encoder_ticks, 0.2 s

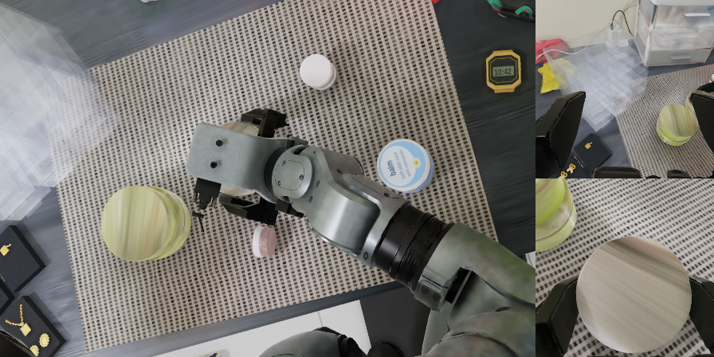R joints -28 -15 40 -2 7 37 20, 246 38 17, 38 65 -65, 86 -52 -2, 74. L joints 12 18 79 -41 -23 50 -83, 152 283 225, 90 -34 -27, -35 -94 3, 82. Camera 90 -226 771, 16 30 -94, -24 -91 -33
1728,1877,2501,2028,2125,2472,2278,74,2186,2251,2953,1578,1786,2615,1100,82

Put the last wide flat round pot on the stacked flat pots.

1727,1878,2503,2029,2125,2472,2278,65,2186,2251,2953,1578,1786,2615,1100,82
